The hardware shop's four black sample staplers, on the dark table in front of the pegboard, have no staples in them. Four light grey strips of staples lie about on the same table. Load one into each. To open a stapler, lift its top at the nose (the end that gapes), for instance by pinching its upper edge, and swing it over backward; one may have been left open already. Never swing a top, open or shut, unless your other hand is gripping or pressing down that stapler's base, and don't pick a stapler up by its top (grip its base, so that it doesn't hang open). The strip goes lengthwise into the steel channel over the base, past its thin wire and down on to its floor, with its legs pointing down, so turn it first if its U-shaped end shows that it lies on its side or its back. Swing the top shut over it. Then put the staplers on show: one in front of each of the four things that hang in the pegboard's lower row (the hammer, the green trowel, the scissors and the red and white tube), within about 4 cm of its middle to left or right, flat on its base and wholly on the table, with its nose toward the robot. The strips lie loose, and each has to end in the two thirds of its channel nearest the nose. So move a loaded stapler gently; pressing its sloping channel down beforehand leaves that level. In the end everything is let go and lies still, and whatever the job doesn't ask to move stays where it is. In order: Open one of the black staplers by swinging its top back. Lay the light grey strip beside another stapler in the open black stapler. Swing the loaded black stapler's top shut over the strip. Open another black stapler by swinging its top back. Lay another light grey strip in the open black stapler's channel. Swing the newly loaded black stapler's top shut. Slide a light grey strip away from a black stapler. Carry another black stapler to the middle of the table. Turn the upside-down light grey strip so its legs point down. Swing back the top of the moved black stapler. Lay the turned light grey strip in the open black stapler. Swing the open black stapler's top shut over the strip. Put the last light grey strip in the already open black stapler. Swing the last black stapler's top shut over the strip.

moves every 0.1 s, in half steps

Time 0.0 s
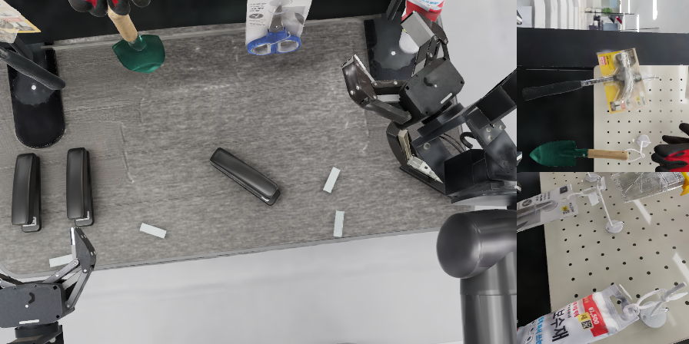C579 R534666328439486578572531562107e569663197 L432683273490488599599501510107e453660143

R503500478500500500460
R506500454500500500460
R509506437498500500460e541504437
R510508429498500500478e554498431
R500526425497494492491
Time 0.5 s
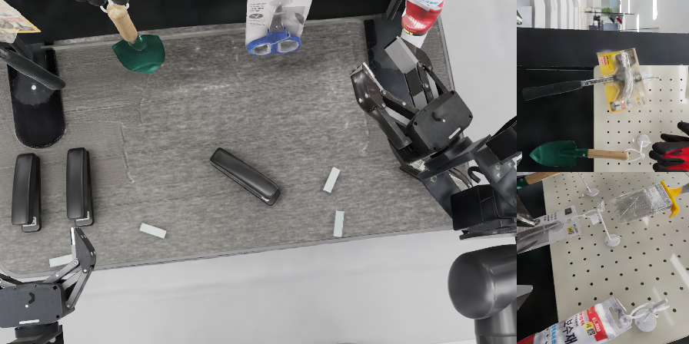C579 R535665316439486578572531562058e575663187 L432683273490488599599501510107e453660143

R494542428495492489500
R494530457497496494500e546490472
R490540472495494489500e556486491
R480560471495488481500
R480570467493488479500
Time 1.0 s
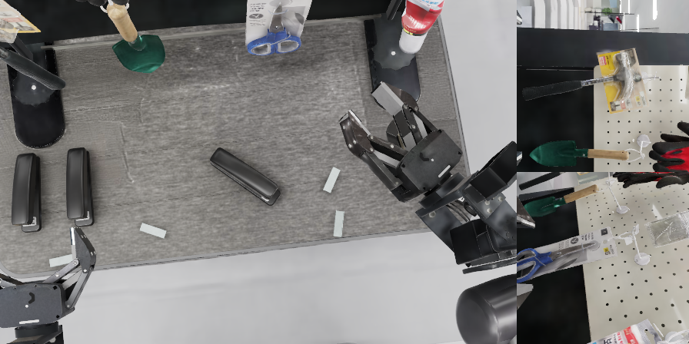C579 R532676305433496574571525566057e585661181 L432683273490488599599501510107e453660143

R480568467493488481500e534490501
R480568467493488481500e536488505
R480568467493488479500
R480566469493488481500
R482568469493490481500
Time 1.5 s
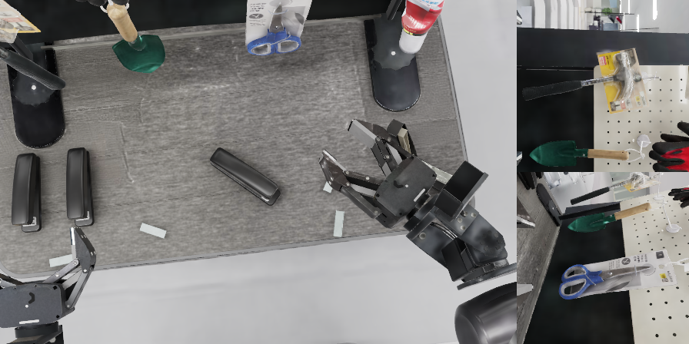C579 R527693297426512566567517572057e590659181 L432683273490488599599501510107e453660143

R482566469495490481500
R480564469495490481500
R480566469495490479500
R482562471497490479500
R482560471496492481500
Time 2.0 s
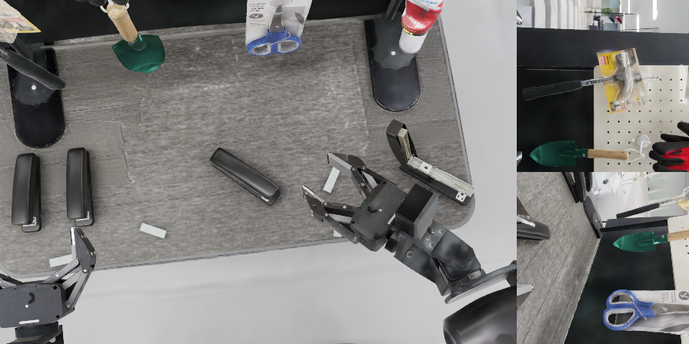C579 R522709289424528559563508577057e591659182 L432683273490488599599501510107e453660143

R485554476496494483500
R487546480496494487500
R488536484497496490500
R491526489499496492500
R493520491499496494500
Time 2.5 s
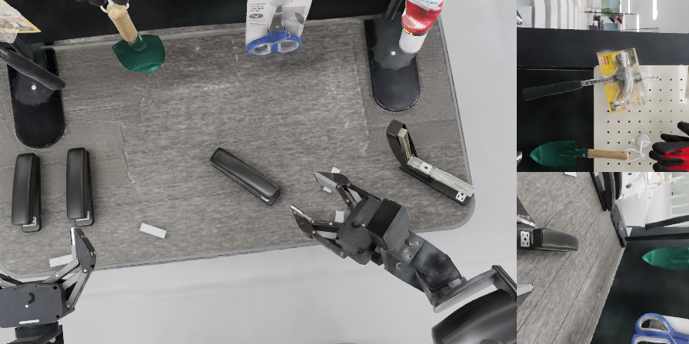C579 R519719285425537555560503580057e590659182 L432683273490488599599501510107e453660143

R495518493499498494500
R495516493
R495516493499498496500
R495514495e505498507
R495512495499498496500
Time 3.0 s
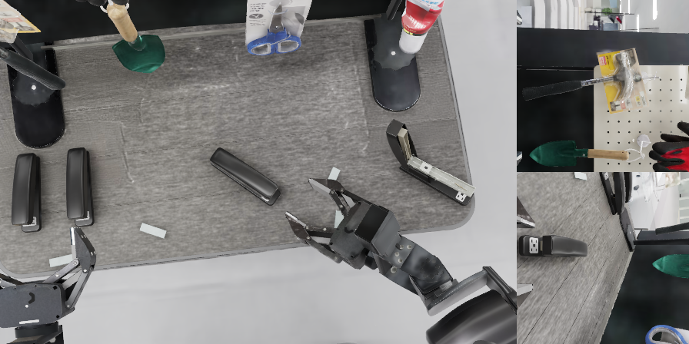C579 R517723283426540553559502581057e590660183 L432683273490488599599501510107e453660143

R499514496499498494500
R498508498
hold
hold
hold
hold
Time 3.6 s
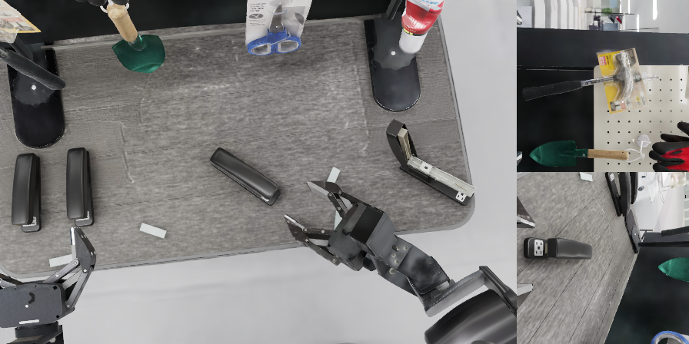C579 R517724282426542553558501581057e590660184 L432683273490488599599501510107e453660143

R485510504500500500489
R469520508500502500489
R460520511500502500489
R462516513500500500494
R476508511
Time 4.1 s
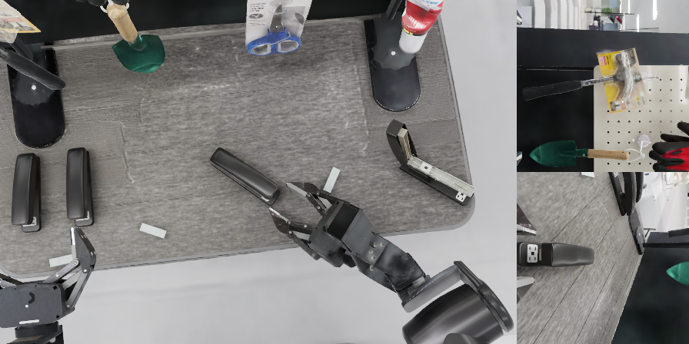C579 R511729284427543553559500581043e585661187 L432683273490488599599501510107e453660143

R480506511
R482508512e495500525
R482506512e496498528
R491504509
R495504509
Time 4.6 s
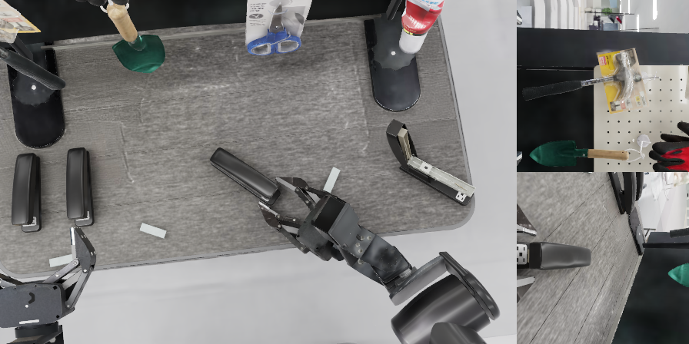C579 R507730286427543553559500581042e583661192 L432683273490488599599501510107e453660143

R491506509
R487504508
R487504508
R489502507e501496520
R493500505502500502460e507496519
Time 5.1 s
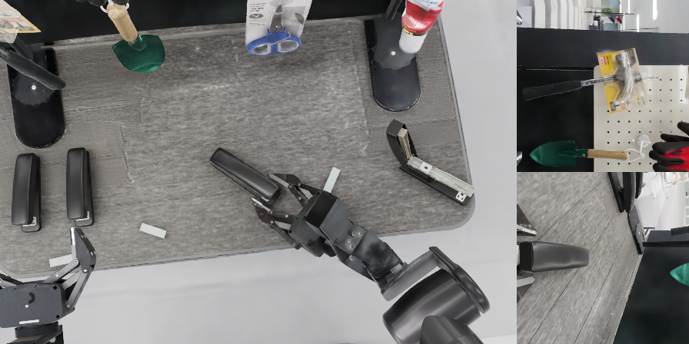C579 R504731288427542554559501581036e581662195 L432683273490488599599501510107e453660143

R500500502502498500460
R504502503500500498471
R502502500500500500472
R502502500500500500472
hold
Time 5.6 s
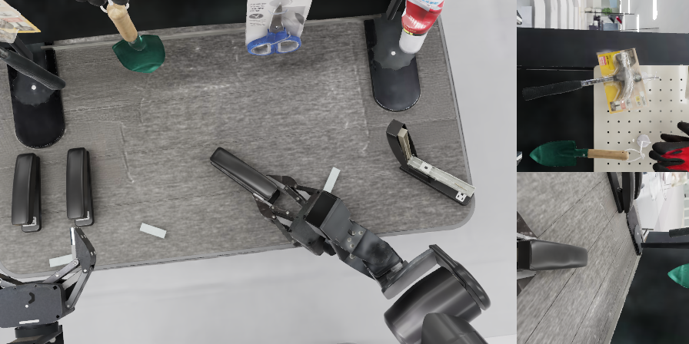C579 R504731288426542554559500581029e582661196 L432683273490488599599501510107e453660143

hold
hold
R503486496498496500490 L512504502494508499460
R503470492498492500490 L522510503490516499460
R504472482502480500490 L534512501484524500460e430488478
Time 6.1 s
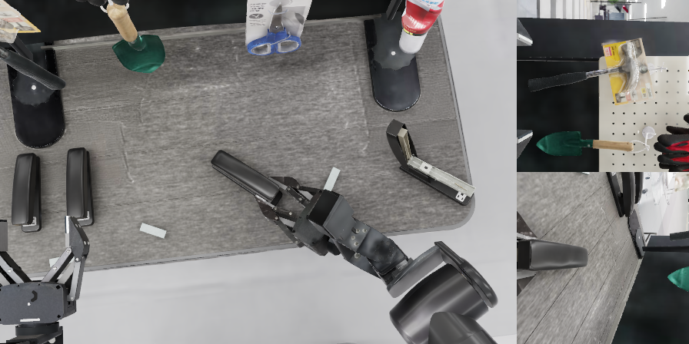C579 R505729286424543549555501584029e585660196 L435685274497494600600500503073e450660142

R504482474504470503490 L544518502480530501466e408484479
R507492475502468500490 L552516501479534503479
R509496477502468500490 L552518501479534503489
R507496481502470500490 L548516503479534505500e424484508
R506502485502474500490 L548516505479532505500e423486516
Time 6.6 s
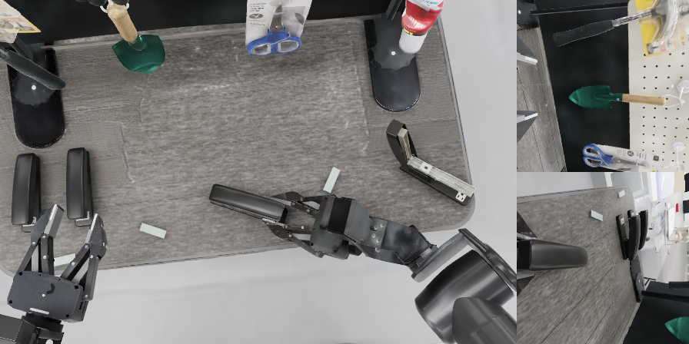C579 R507729278414543526529501596029e589658201 L447691274526515596597500474046e431656141

R503510494504484503490 L550512505481532507500
R500520502502492500490 L550512505483534508500
R494512501 L546512506483534510500
R492502501 L545512508483532510500
R496502497 L547510508484532512500
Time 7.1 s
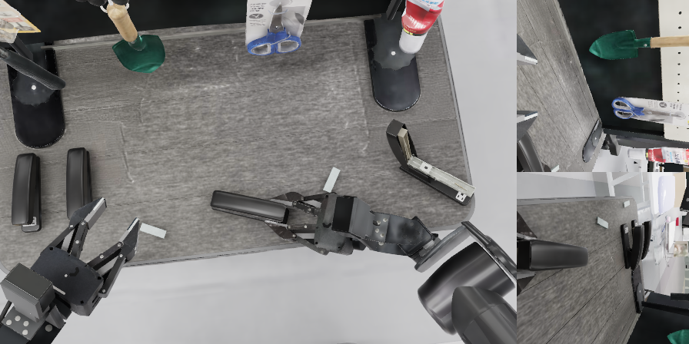C579 R508731279412542522524500597029e586658204 L459696275550534579584500447046e418655149

R497502495 L548512506484532512500
R497502495 L545510508486532514500
R497502495 L545510508486532514500
R497502495 L545510508488532516500
R497502495 L545512508488532516500
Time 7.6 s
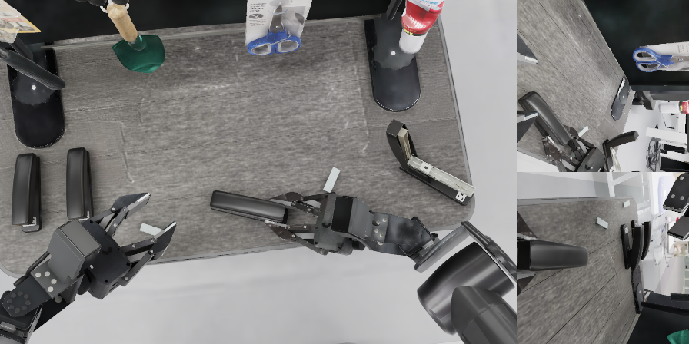C579 R507731279412542522524500597029e586658204 L471701275565552556565500424046e412654164

R498502498 L545516508488532516500
L543516510489532519500
L543514510489534519500
L543514510491534519500
L543514510493532521500
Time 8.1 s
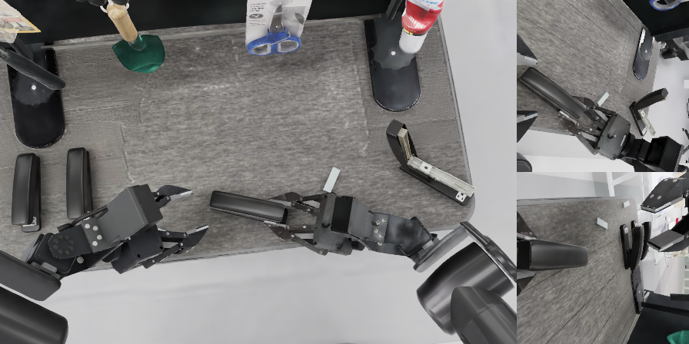C579 R507731279412542522524500597029e586658205 L482706276568568529540500408046e411653184

L547516508493532521500
L547514508495532520500
L545514508497532522500
L543516508497532522500
L545516508497532522500
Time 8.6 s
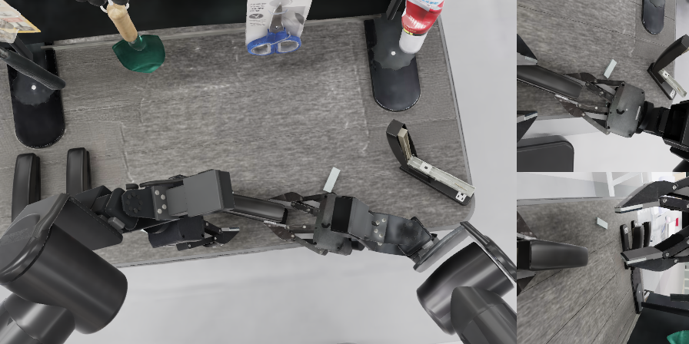C579 R507731279412542522524500597029e586658205 L493711276558581507512500401046e417650202

L543516508499532522500
L543514508501530520500
L527508508500520512500
L522506505501516510500
L517510506502516512500
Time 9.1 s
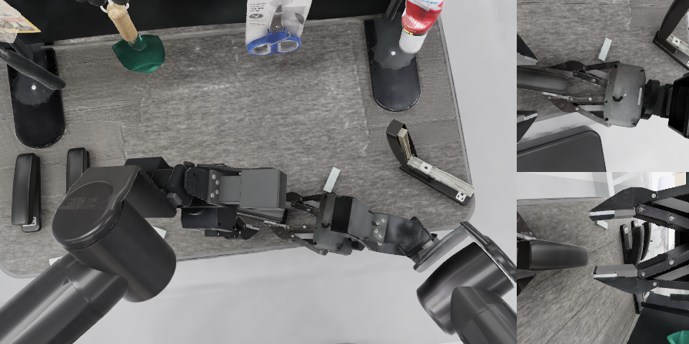C579 R507731279412542522524500597029e586658205 L501714277547588495491500400046e425647214

L524508503503516510500
L518506504501512508500
L512504504501508506500
L510504503501508506500
L512504502501510506500
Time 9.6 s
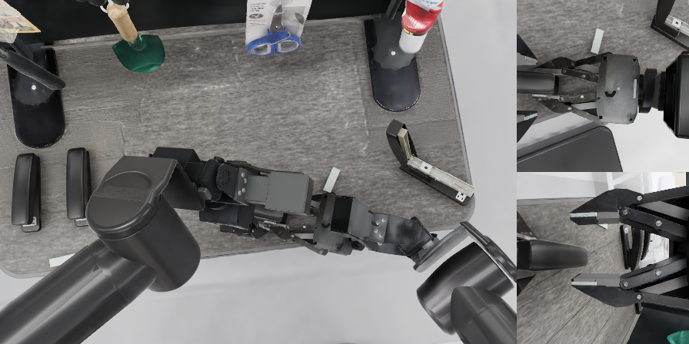C579 R507731279412542522524500597029e586658205 L505716278540591492481500402046e430645218

L514504502503510506500
L512504502501510506500
L508502501499506504500
L501500504
hold
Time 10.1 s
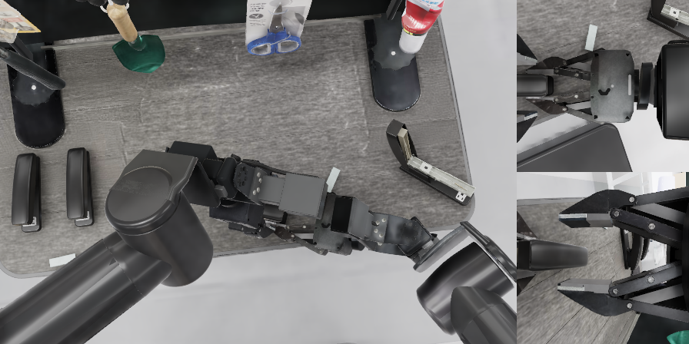C579 R507731279412542522524500597029e586658205 L507716278537593491476499403046e433645220

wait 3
L504514503502502500494
L508530503502502500494
L510536499500500500495
L511534495
L507520495498500500474
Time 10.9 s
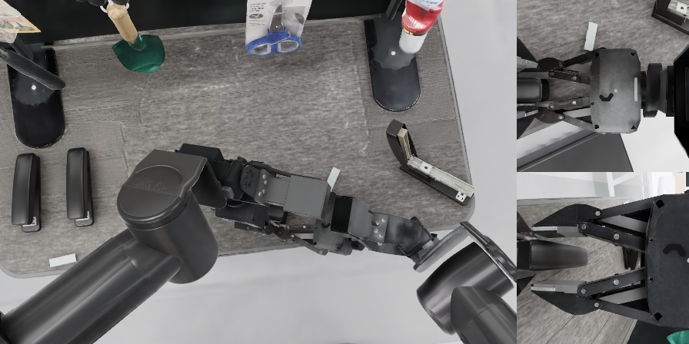C579 R507731279412542522524500597029e586658205 L508723279537593491476501403036e437645221

L503510496498500500475
L502504498500500500483
L502502500500500500489
L494482501500500498489
L485462504500500498490
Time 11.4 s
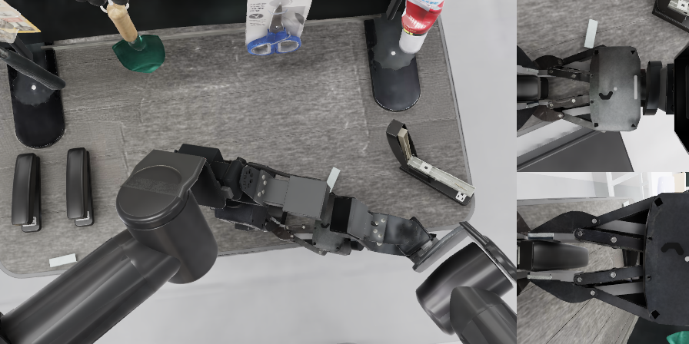C579 R507731278412542521524500597029e586658205 L508721278537592490475499403026e435645221

L466442510501500496490e451478505
R506502501 L451432516501500494490e439474506
R506502501 L436444522
R506502501 L430458523501500496490
R504500501 L445474519
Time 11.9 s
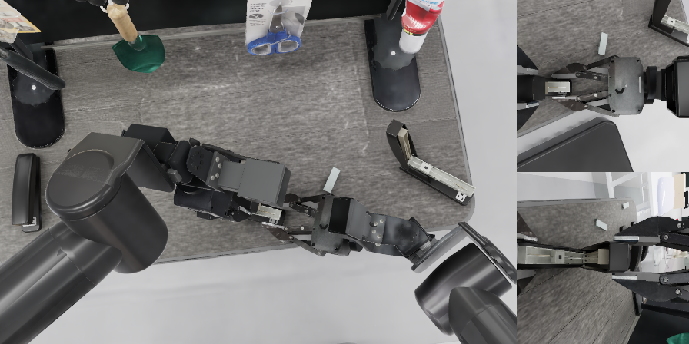C579 R507731278412542521523500597029e586658204 L496709281541590489474500403026e423640220

L441486520500496498490
L433490521
L436494522500498500490
L436506522500498498490
L431514521499498496490
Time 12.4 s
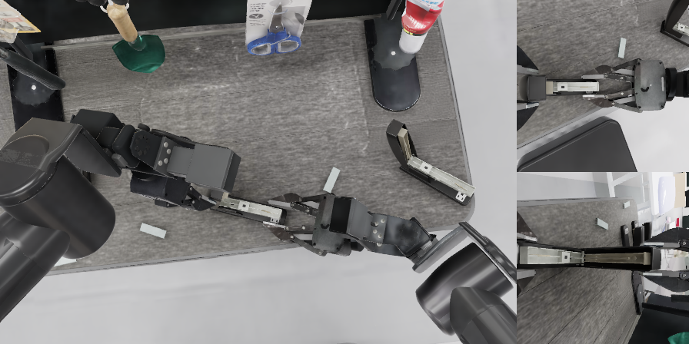C579 R507732278412543521524500597029e586658204 L484707284545589488473500404026e417638219

L435516519
L446522515
L452528512500498498490
L462524509500496500520
L481512504500496502520
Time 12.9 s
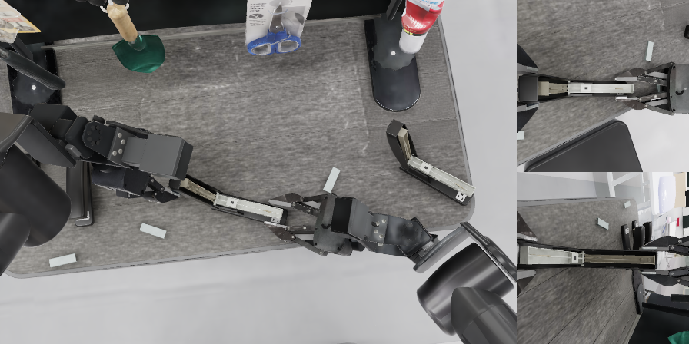C579 R507732278412543521524500597029e586658204 L473711287545588489475500403035e415637218

L498502500500500500516
L500502500500500500505
hold
hold
hold
L492480501500500500488
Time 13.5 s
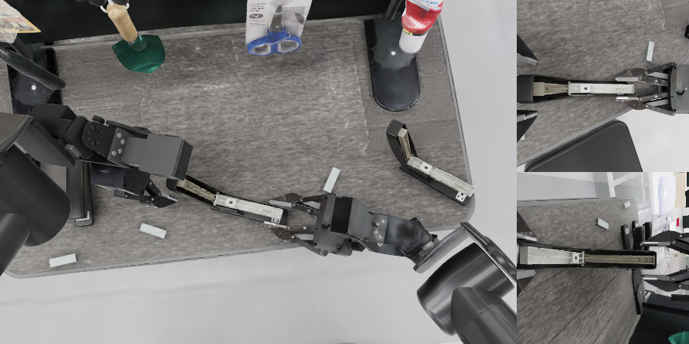C579 R507732278412543521524500597029e586658204 L472711287545588488475500403044e414637218

L481462504500500500488
L469456502502500502492
L464460497501502504500
L475502478503504508500
L484540468504504513500
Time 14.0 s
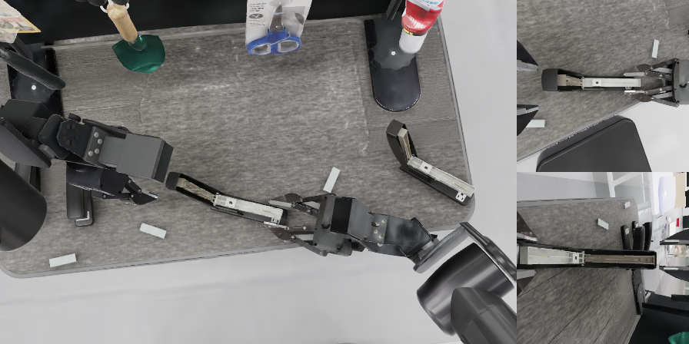C579 R507732278412543521524500597029e586658204 L466706286541591490474501404035e409634216

L492556455502506512500
L492554456503504510500
L493548465503504510500e499520478
L494542467501504510500e503518480
L500532474499502506500
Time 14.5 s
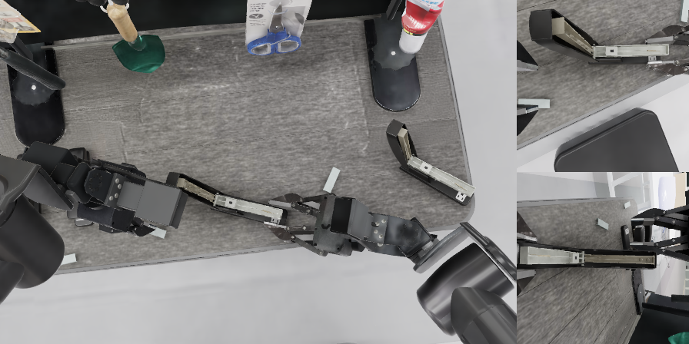C579 R507732278412543521524500597029e586658204 L464719277531595491470500404035e408638211

L500522482
L498518484501502504500
L498518486
L498516486500502502500
L495514489499502504500
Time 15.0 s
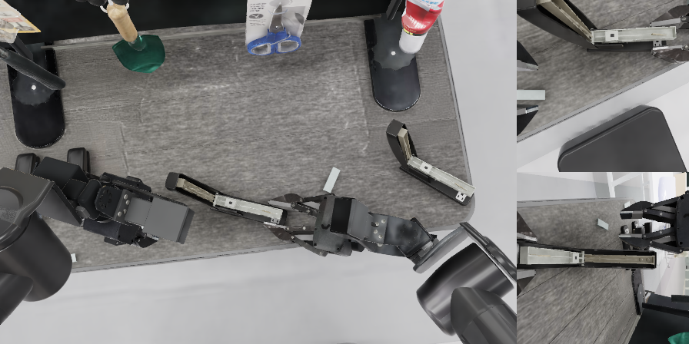C579 R507732278412543521524500597029e586658204 L464723274528596491469500405035e408639209

L495514491
L497514490
L497514490500502502500
L497508492
L499504496
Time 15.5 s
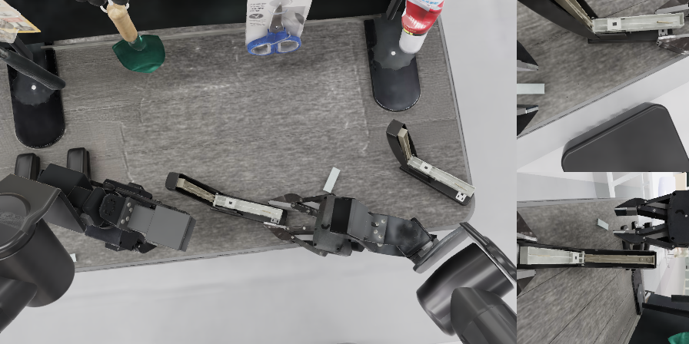C579 R507732278412543521524500597029e586658204 L463725272526596491468500405035e408640209

L498500498
hold
L500512498500500500491
L500522498500500500491
L503526496500500502494
L503520496
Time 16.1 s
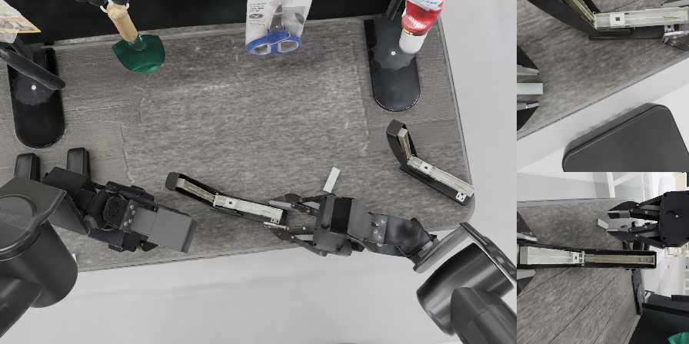C579 R507732278412543521524500597029e586658204 L463729272526596491468500405026e409641209

L502510498
L500510498
L500514500
L500516498
L500516498
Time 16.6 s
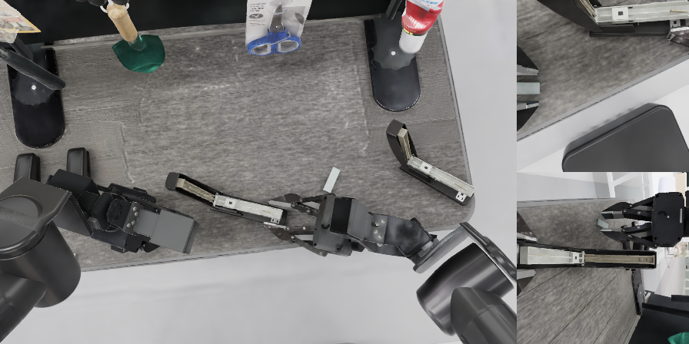C579 R507732278412543521524500597029e586658204 L463732272526596491468500405026e410642209

L502510498500500500473
L500504498500500500473
L500502500500500500485
L500502500500500500489
L500502500500500500489
L500502500500500500489
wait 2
L500478498
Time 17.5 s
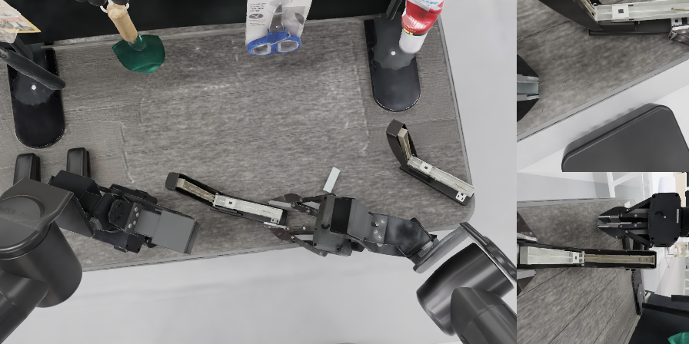C579 R507732278412543521524500597029e586658204 L464732271526596491468500405012e411642209

L502456498
L512424504
L521402509501500496490
L544400516
L560410518501498496490
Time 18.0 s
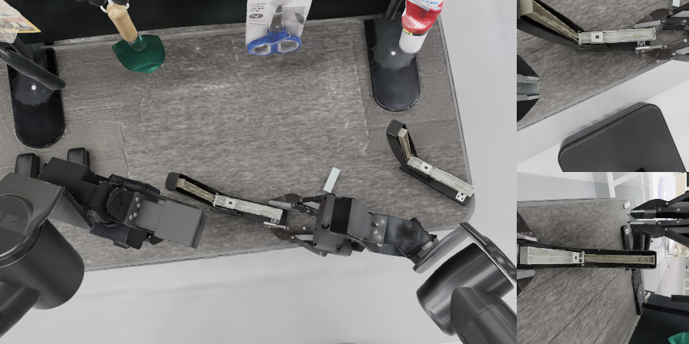C579 R507732278412543521524500597029e586658204 L469714272526596490469499405012e408639210

L574444516501498494490
L576472518501496494490
L573488514499496494490
L573492514
L573496514501498496490
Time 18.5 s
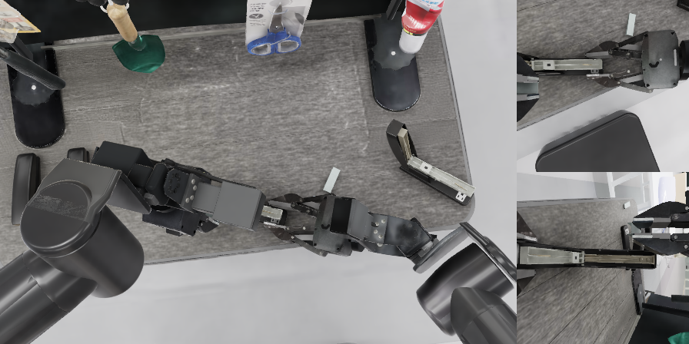C579 R507732278412543521524500597029e586658204 L488708275531595491472500404012e418641216

L573496514501496496490e556518518
L565510513499496496490
L559522508497498495490
L546526506498498498490
L532516504
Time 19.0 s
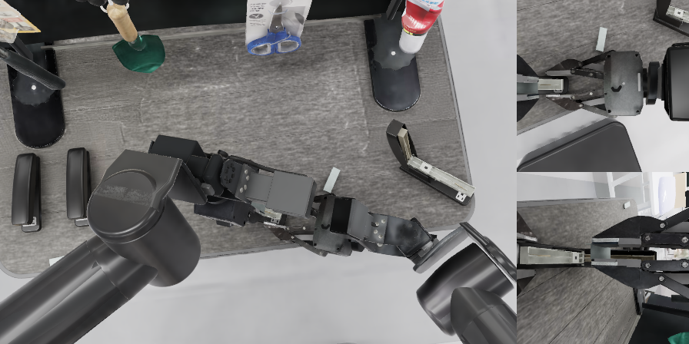C579 R507732278412543521524500597029e586658204 L502712278534594491474500403012e430644219

L518520502498498498490
L512524502
L508524499
L508516499
L504512499
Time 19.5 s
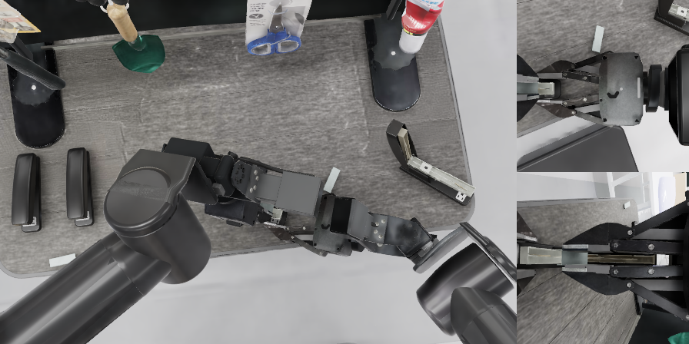C579 R507732278412543521524500597029e586658204 L505717279534593491475500403012e434645220

L502512498
L500514498
L502516498
L502514498
L502506498e497494506
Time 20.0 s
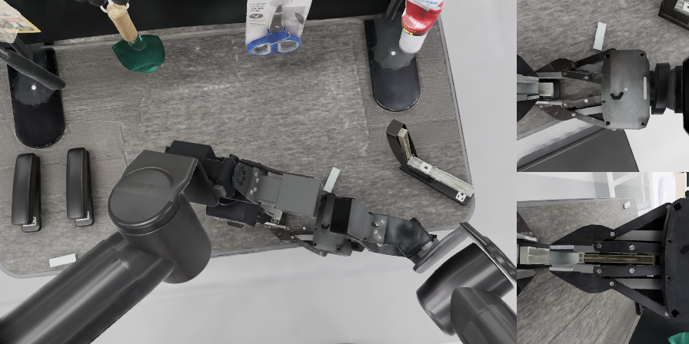C579 R507732278412543521524500597029e586658204 L505721278535593491475500403012e435646220

Le493492507
L495496503
L495496503
hold
L500496502
hold
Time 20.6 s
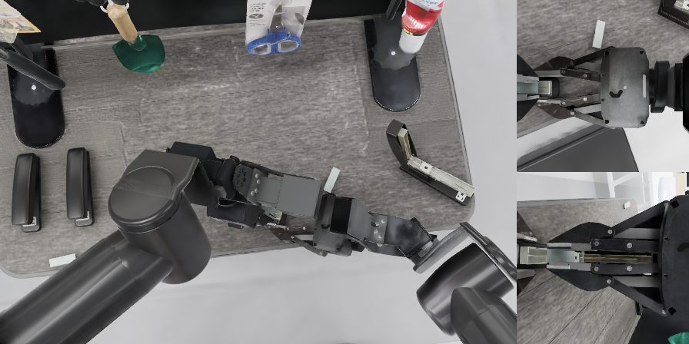C579 R507732278412543521524500597029e586658204 L505721278535593491475500403012e435645220

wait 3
L502506498
L505510497
L505512497
L507512495
L505514497
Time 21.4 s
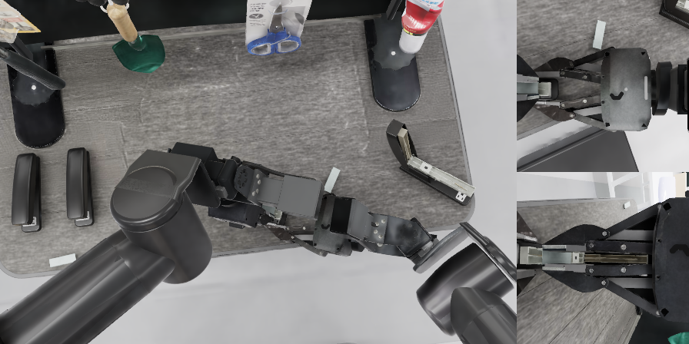C579 R507732278412543521524500597029e586658204 L506722279535593491475500403012e435645220

L503510496
L503506496
L503504496
L503504496
L503504496
L503504496
L501502496
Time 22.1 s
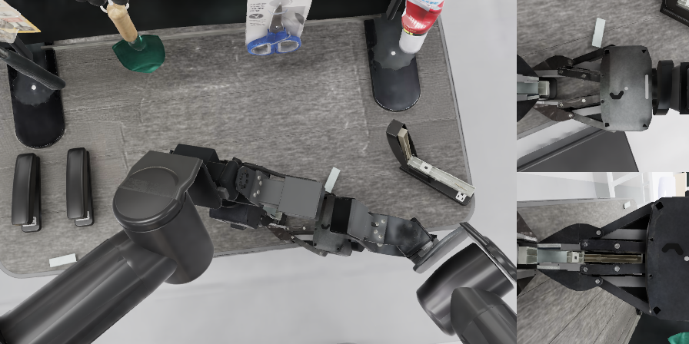C579 R507732278412543521524500597029e586658204 L506723278535593491475500403012e436646220

hold
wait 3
L500500500500502500514
L500500500500502500509
L498500502500500500506
hold
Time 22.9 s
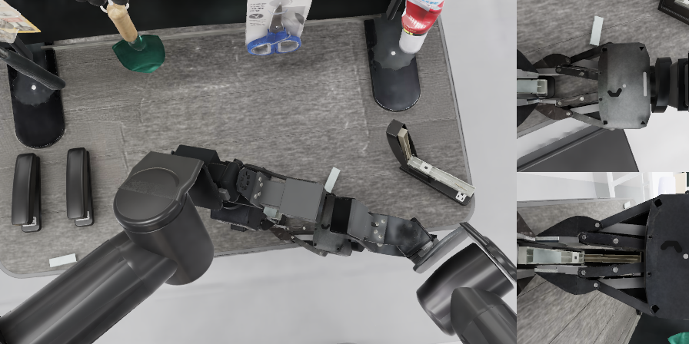C579 R507732278412543521524500597029e586658204 L506723278535593491474500403020e436646220

hold
hold
L500486502
L500470502
L502460502
L502458502
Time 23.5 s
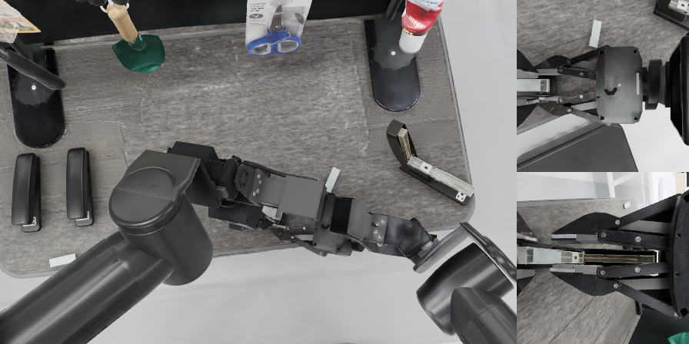C579 R507732278412543521524500597029e586658204 L506718278535593490475499403020e434645220

L502474502
L503490505
hold
hold
L495474503502500500489
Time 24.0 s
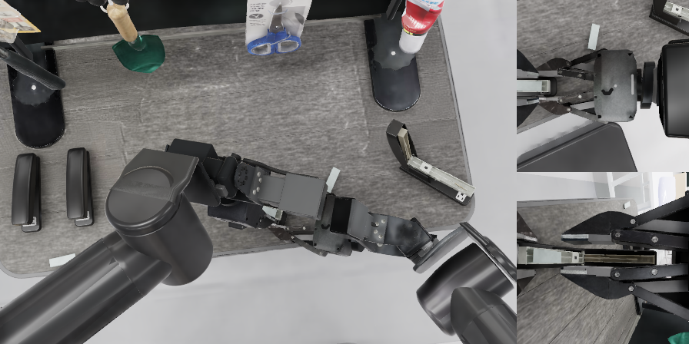C579 R507732278412543521524500597029e586658204 L506716278535593490475499403020e433644221

L489450505502500502489
L477422509502500502493
L468406512504500503500
L453426520505500505500
L443454520505502507500
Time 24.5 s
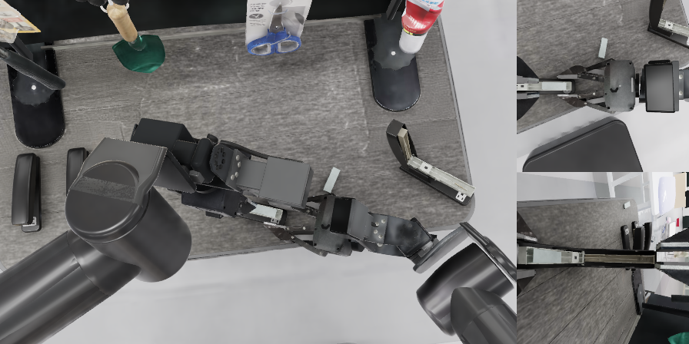C579 R507732278412543521524500597029e586658204 L497698280531595492475500403009e424639223

L437472518503500508500
L437484520503500508500
L433494521503500508500
L429498521503500508500
L429502521503500508500
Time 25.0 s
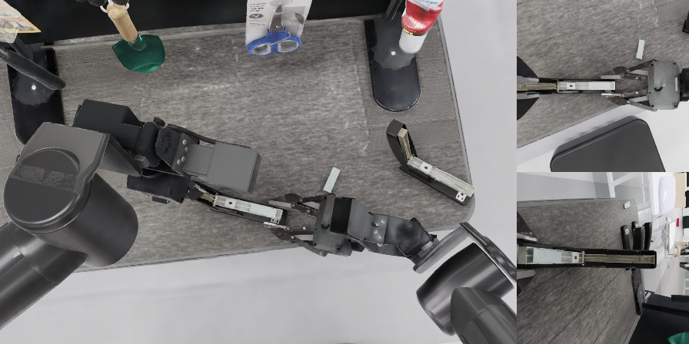C579 R507732278412543521524500597029e586658204 L480696284524597493474500403009e416634222

L429506521503498508500
L431508519503498510500
L443530516503500508500
L458552512
L465558505499500504500
